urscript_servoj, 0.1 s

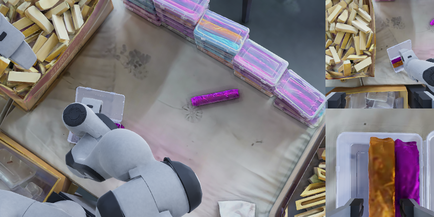R joints 52 63 12 -92 -30 155 18, 287 353 41, 5 2 -100, 93 36 6, 42. L joints 13 -25 30 -141 13 119 80, 299 529 481, 1 0 -100, -2 -100 0, 78. Camera 168 -11 1355, 23 15 -96, 54 -84 0
servoj([0.8995, 1.1056, 0.2078, -1.6050, -0.5182, 2.6968, 0.3057]) # right
rq_move(118) # right
servoj([0.2350, -0.4406, 0.5158, -2.4671, 0.2343, 2.0745, 1.4025]) # left
rq_move(0) # left

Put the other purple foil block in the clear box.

servoj([0.8945, 1.0761, 0.2130, -1.6303, -0.5170, 2.6907, 0.3060]) # right
